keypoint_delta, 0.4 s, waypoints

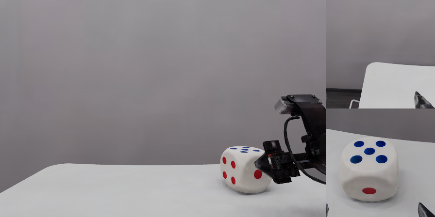R 214 117 376, -26 39 88, 96 0 29, 88. L -300 -20 290, 2 13 99, 100 -1 -2, 88. Camera 195, 0 4 100, 100 1 0

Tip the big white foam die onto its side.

R480515529504498502495499499 L500500500
